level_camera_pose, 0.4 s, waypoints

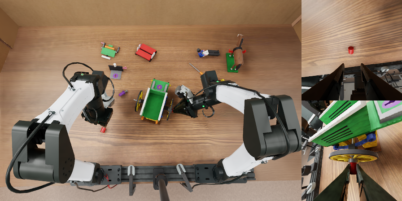R 108 728 204, -79 60 -13, 24 50 83, 16. L -210 710 139, -7 94 -33, 96 -2 -27, 39. Camera 791, 0 95 32, 100 0 0
R527682301421560487524550583016 L447677285493594467596498473039

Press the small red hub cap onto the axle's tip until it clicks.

R527682301421560487524550584000 L448681288488588454597500474038
